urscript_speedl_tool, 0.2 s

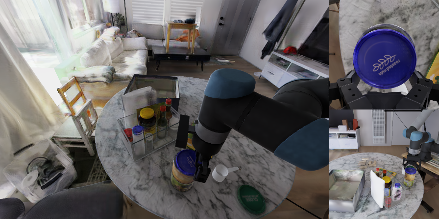R 125 393 218, 1 100 0, 20 0 98, 77. Camera 516, 4 63 78, 100 -6 0

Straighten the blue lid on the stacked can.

speedl(in_tool([-0.135, 0.012, -0.052, 0.00, 0.00, 0.00]), a=5)
rq_move(24)
